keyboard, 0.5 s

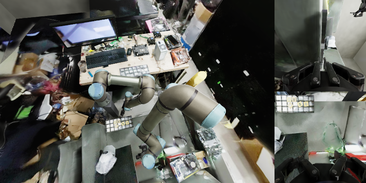R 84 1029 -137, 1 100 0, 98 -1 19, 88. L -172 1283 201, -35 0 -94, 0 -100 0, 11. Camera 971, 2 92 39, 100 -2 0

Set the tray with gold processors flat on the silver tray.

L> d9 r31 w2 x11
